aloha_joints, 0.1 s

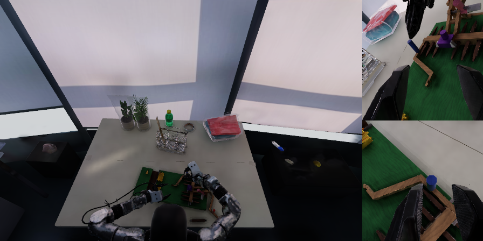R joints -62 -55 50 3 82 49 -7, 377 -89 100, 59 41 -70, 56 -83 -1, 29. L joints -41 76 -67 -24 -33 -11 -3, 265 33 126, 47 -84 -26, -82 -31 -48, 50. Camera -104 -17 1073, 69 -1 -73, 2 -100 3
[-0.710, 1.328, -1.166, -0.427, -0.572, -0.191, -0.046, 0.62, -1.076, -0.958, 0.866, 0.047, 1.433, 0.849, -0.117, 0.36]

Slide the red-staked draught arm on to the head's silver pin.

[-0.710, 1.328, -1.166, -0.427, -0.572, -0.191, -0.046, 0.63, -1.089, -0.991, 0.838, 0.000, 1.491, 0.892, -0.141, 0.38]
